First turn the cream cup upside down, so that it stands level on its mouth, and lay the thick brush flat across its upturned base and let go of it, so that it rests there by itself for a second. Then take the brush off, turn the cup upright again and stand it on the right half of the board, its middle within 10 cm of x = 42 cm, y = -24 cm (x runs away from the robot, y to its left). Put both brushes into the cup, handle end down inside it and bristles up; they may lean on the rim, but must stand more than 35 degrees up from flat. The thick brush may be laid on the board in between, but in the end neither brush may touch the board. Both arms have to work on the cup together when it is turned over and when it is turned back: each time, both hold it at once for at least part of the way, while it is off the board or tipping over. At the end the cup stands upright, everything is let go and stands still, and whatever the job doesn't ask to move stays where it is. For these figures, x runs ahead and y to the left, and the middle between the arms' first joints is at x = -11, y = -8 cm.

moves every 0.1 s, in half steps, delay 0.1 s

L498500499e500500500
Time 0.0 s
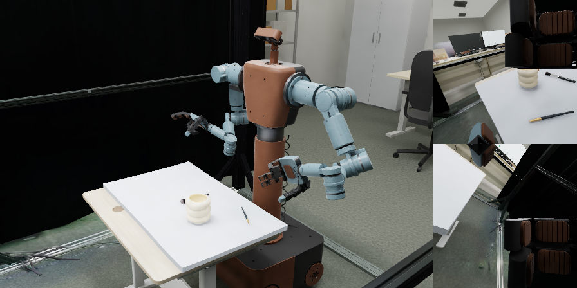C520 R454680790435562456558503418145e521676829 L554681606423539449444498583147e624666617

R504498501 L495502497500498500500e500500500
R504498501 L488502497500494500500e501502503
L479504496502492501500e498502503
L472504496502490501500e497502505
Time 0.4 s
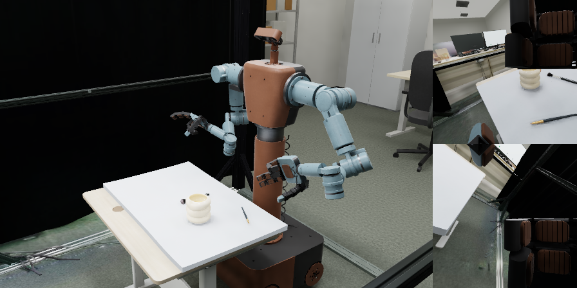C520 R454680790435562456558503418145e521676829 L551681605425539447442498581147e624666617

L465504496504488501500e495502504
L460504495504486501500e494502506
L456504494504484501500e494502506
L450504495506484502500e491502506
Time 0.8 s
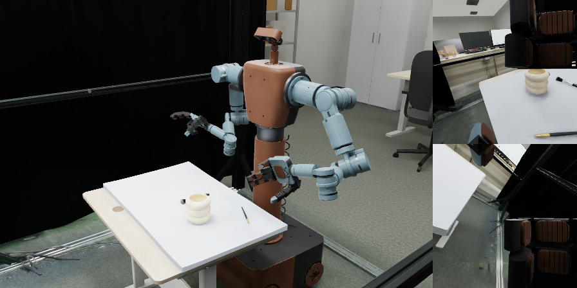C520 R454680790435562456558503418145e521676829 L542682604430540441433494574147e622666618

L446502495509482501500e488502507
L443502495509480501500e490504508
L440502496509480501500e490504508
L438500495511478502500e489504509
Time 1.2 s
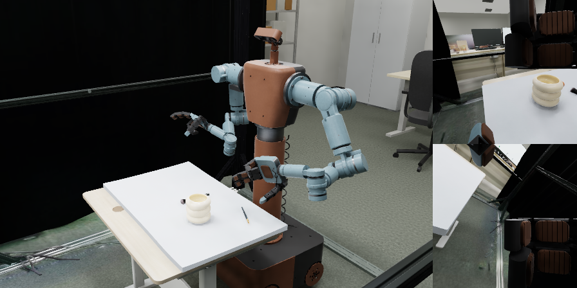C520 R454680790435562456558503418145e521676829 L530682603439544435424488563147e620667620

L437498497513476502500e489504509
L436498498516476501500e488504511
L435498500515474503500e488504511
L437498501516474501500e489504512
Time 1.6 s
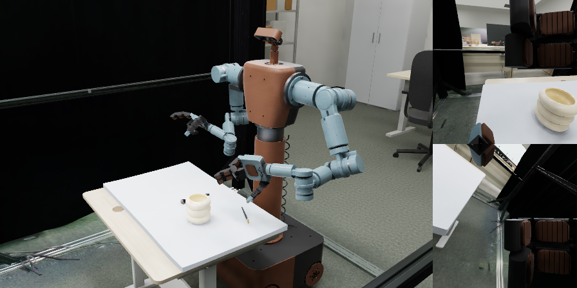C520 R454680790435562456558503418145e521676829 L515681603451552430413480546146e617668622

L439498505519474501500e488502511
L440496503519474503500e488502511
L443498505521474502500e487502513
L447498508522474500500e485502512
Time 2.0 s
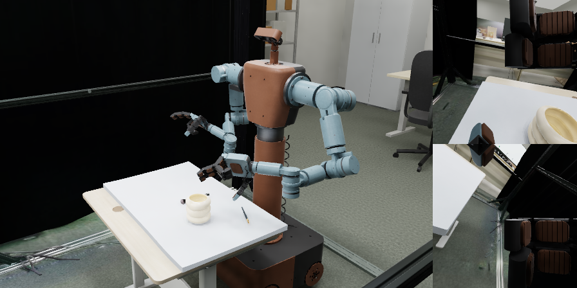C520 R454680790435562456558503418145e521676829 L502680604465563431407474524146e614668624

L449496512522474500500e486502510
L453498512523474501500e486502510
L456498512523474501500e488502511
L461500515523474501500e486500510
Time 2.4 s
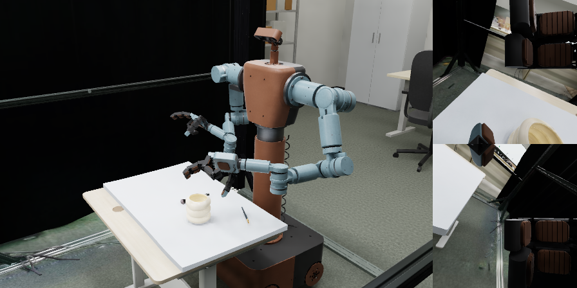C520 R454680790435562456558503418145e521676829 L492679607477575438404471500146e611668626

L464500517523474501500e488500511
L469504518526474501500e486500510
L473502518523474501500e487498508
L478504522523474501500e487498508
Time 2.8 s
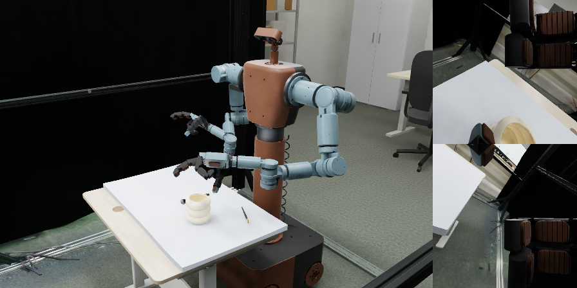C520 R454680790435562456558503418145e521676829 L484679610488586450407472475146e607668628

L483504522524476499500e487498508
L487506523524478499500e486498507
L492504516519476501500e488498507
L496508521519476501500e488496507
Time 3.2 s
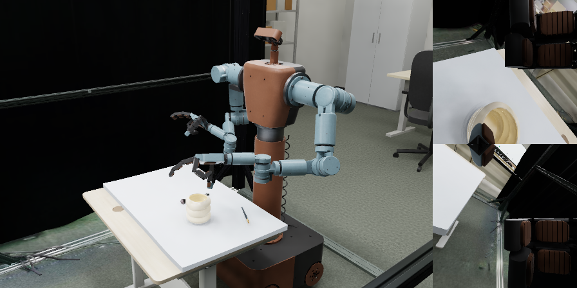C520 R454680790435562456558503418145e521676829 L481679615495594466414478454146e604668630

L500508522520478499500e488498507
L502508518517480499500e489498505
L504508522519480501500e491496503
L509506516514480500500e491496503
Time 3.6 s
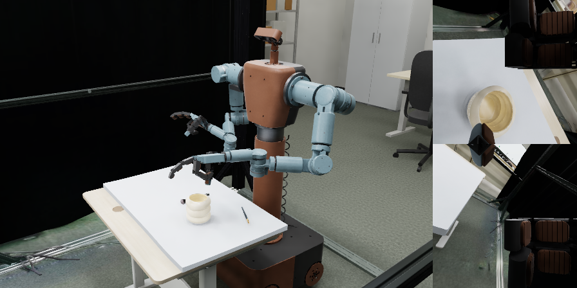C520 R454680790435562456558503418145e521676829 L481681620499598480423486438146e602667631

L511508517514482500500e491498503
L512508515512482501500e492498504
L513508513512484501500e492498504
L514508512510484499500e493498503
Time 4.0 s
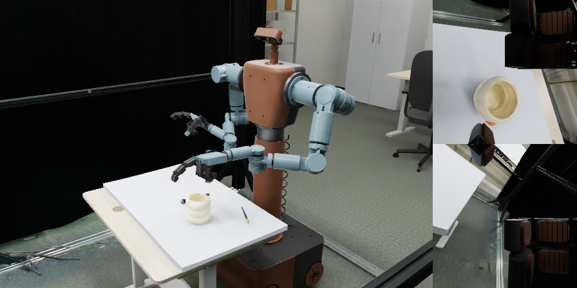C520 R454680790435562456558503418145e521676829 L483682624500600491432493427146e599666632

L515506510507484500500e492496502
L515504510507488500500e494498501
L514506507507490500500e497498501
L514506504504490501500e496498502
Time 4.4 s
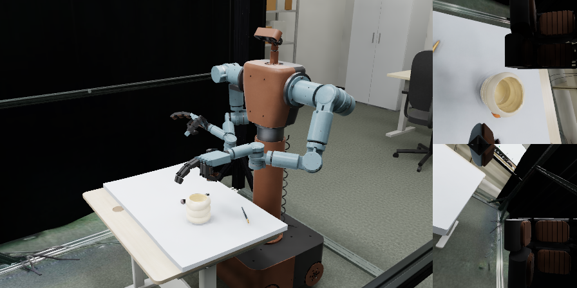C520 R454680790435562456558503418145e521676829 L486683626500600498439498421146e598666632

L511504502503490499500e496498502
L509504501503492499500e496498502
L507504500e500500500
L507504497e501500498
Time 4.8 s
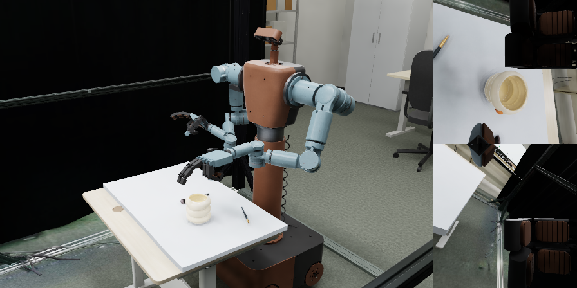C520 R454680790435562456558503418145e521676829 L487683627499600500443500418146e597665633

L505502496e500500500
L504502498
L504504498
L502504497
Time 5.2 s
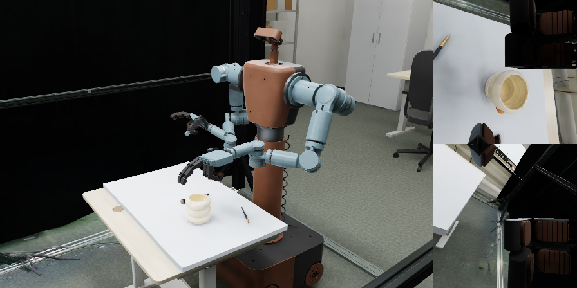C520 R454680790435562456558503418145e521676829 L487683628499600500443500418146e597665633

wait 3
L499512497500498500495
L498524496500498500495
L494552494500500500491
Re531498497 L493572493500500500494
R500500493498498499500e539496495 L496578492
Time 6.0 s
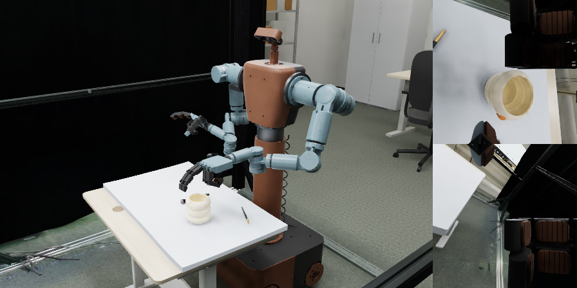C520 R454680790435561456558503419145e523676829 L486693625499600501444500417133e598666634

R502504487496496495500 L496576495
R498502470490488493500 L499556497
R498500460487482491500 L501536498
R498498446482478488500 L496518495500500500460
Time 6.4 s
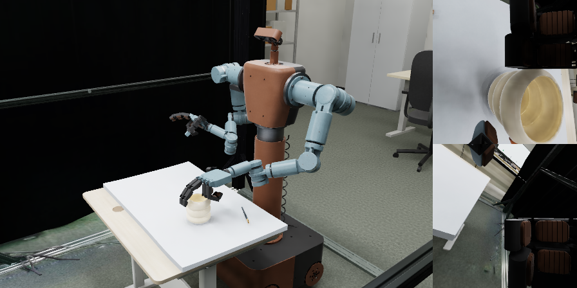C520 R454680784442562447564495424145e526675829 L486705625499600500444500417133e597666635

R497498433478474486500e520496499 L491506489501500498460
R498498427477470484500e517498499 L489500491498500499468
R498500427476470482500 L492498494500500500474
R495498425476470482495 L497486498500500500481
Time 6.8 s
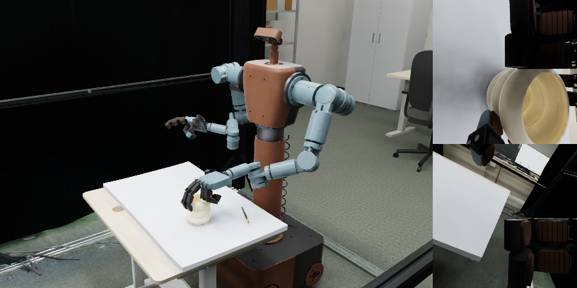C520 R454681769464557426577474442145e527675829 L484706624500600500444500417095e596666635

R495496425475470483495 L500472500500500500481
R495496425474470485500 L497444508507498504481
R494496426474472485500 L497418512513496506490
R494496426475472483500 L492422533531492511490
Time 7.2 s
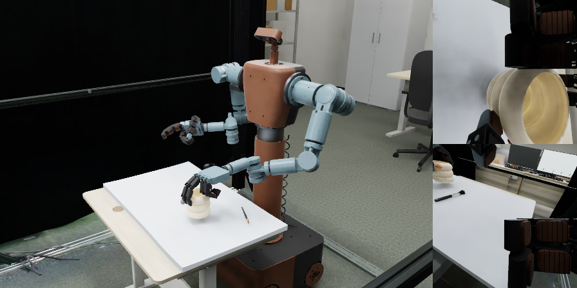C520 R454682752490545411582454467139e525675830 L484695625499600504445503417095e596666636

R494496426475470483500 L489434553547488519490
R493494428474470485500 L488454557550488522490
R493494428474472485500 L489470555550488519490
R491494427475472483496 L489480555548486518490
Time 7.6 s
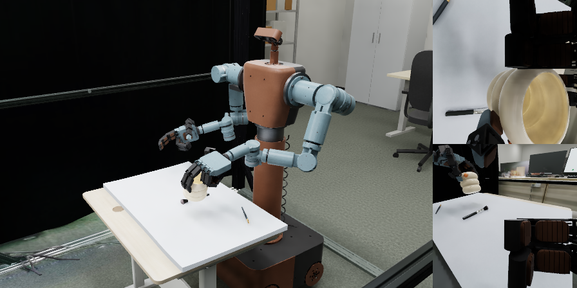C520 R454682735517527405579439496139e518676830 L482684636483591538451526417095e594668642

R490494426475470483500 L488484557550486519490
R490492426474470485500 L489488555550488519490
R492494425474472485500 L489488555548488518490
R497492418474472485500 L489488555548486518490
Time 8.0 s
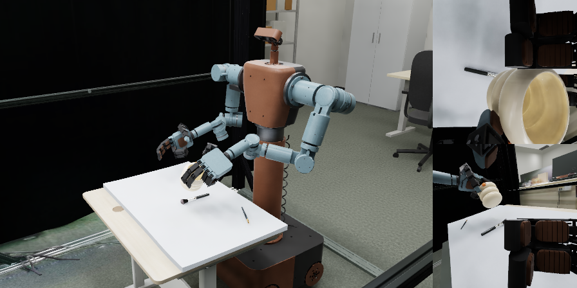C520 R454682718541505409567430526135e509676827 L480682648467568566454549426095e594670652

R500492413476472486500 L489488555550486519490
R512490414481480489500 L491490557550488519490
R522488416486486493500 L491488557548488518490
R529486431492492497500 L491490549543488514490
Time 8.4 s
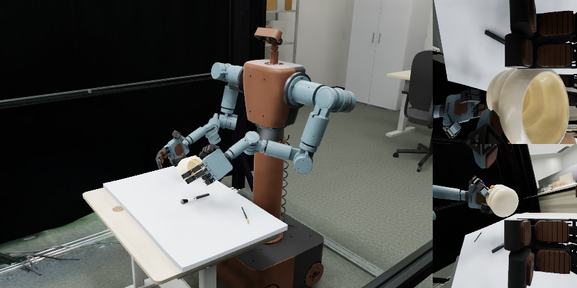C520 R456681700555489417555430545135e503675819 L477679659452534581452567443095e595671663

R528486447 L493492543537490513490
R522486464 L494494530525494509490
R513488477 L497496519516496506490
R504492491 L499498509508498503490
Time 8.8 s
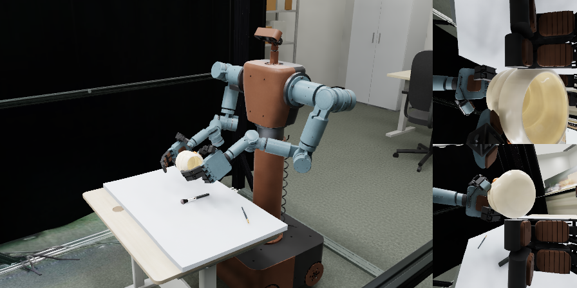C520 R461680692555489418554429546135e504675812 L476677666445513583450574455095e596670669

R498494499
R497494501
R497494501
R499494502
R499496502
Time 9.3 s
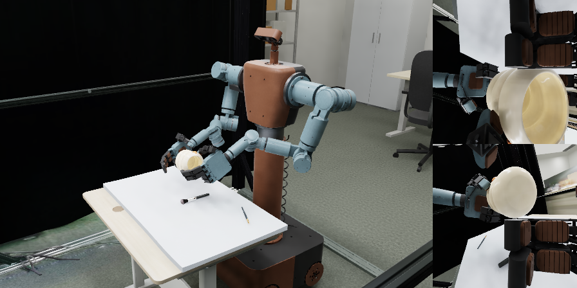C520 R461680692555489417554430546135e504675811 L476677666445512583450574456095e596670670

R498498499
hold
hold
hold
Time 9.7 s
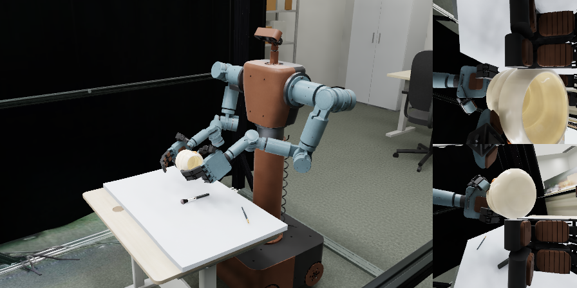C520 R461679691555488418554430547135e505675810 L476677666445512583450574456095e596670670

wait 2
R504498493
R510500485
R519500467
R527500453
R532496449
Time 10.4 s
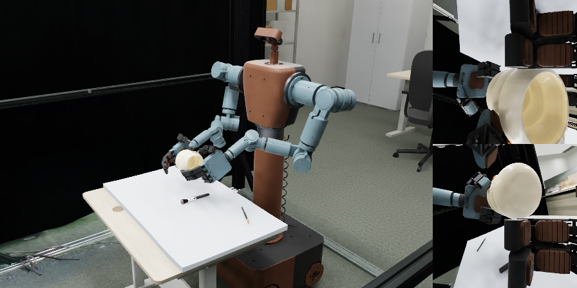C520 R465680685555488418554430547135e506674805 L476677666445512583450574456095e596670670

R531494451
R523494462
R516496477
R502502487500500500460
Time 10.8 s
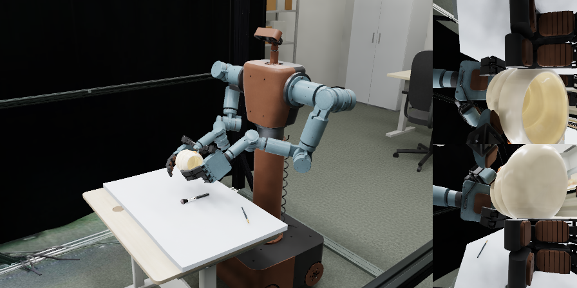C520 R470679678555488418554430547135e507672798 L476677666445512583450574456095e596670670

R492508490500500500460
R493506493500500500466
R493504496500500500473
R493502503507500504483 L497502505505500503490
